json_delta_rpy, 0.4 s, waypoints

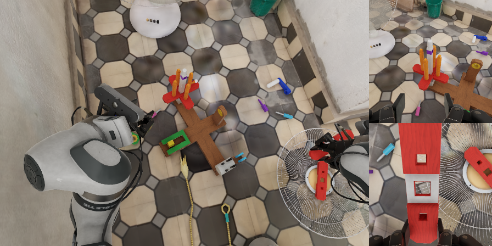R 330 -446 218, 14 8 -99, -92 -35 -16, 41. L 564 133 349, 50 -56 -66, -75 -67 0, 60. Camera 308 115 1003, 27 -14 -95, -21 -97 8

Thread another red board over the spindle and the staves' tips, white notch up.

{"right": {"position": {"x": 38.3, "y": 35.8, "z": 36.4}, "rotation": {"roll": -4.8, "pitch": 0.0, "yaw": 19.3}, "grip": 0.01}, "left": {"position": {"x": 0.0, "y": 0.1, "z": 0.2}}}
